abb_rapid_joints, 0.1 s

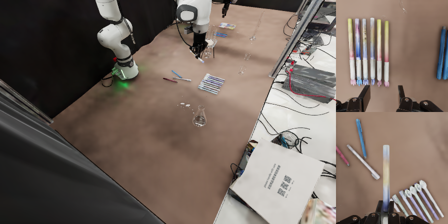R joints -3 6 27 -124 -2 129 -128, 499 -309 213, 0 0 -100, 47 88 0, 10. L joints -6 -14 9 -164 6 150 -5, 355 545 121, 0 0 -100, 5 -100 0, 44. Camera 886 -1148 840, -38 45 -81, 82 56 -8
T_ROB_R: MoveAbsJ [-3.4,5.7,27.0,-124.4,-2.1,129.1,-128.0], vmax, fine, tool0;
T_ROB_R: g_MoveTo 10.2;
T_ROB_L: MoveAbsJ [-6.0,-13.9,8.9,-164.1,5.6,150.5,-4.5], vmax, fine, tool0;
T_ROB_L: g_MoveTo 43.8;

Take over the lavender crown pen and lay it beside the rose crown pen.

T_ROB_R: MoveAbsJ [-3.3,4.4,27.1,-125.7,-0.3,129.8,-126.7], vmax, fine, tool0;
T_ROB_R: g_MoveTo 0.4;
T_ROB_L: MoveAbsJ [-7.0,-15.1,8.9,-164.1,4.0,149.5,-4.1], vmax, fine, tool0;
T_ROB_L: g_MoveTo 43.9;
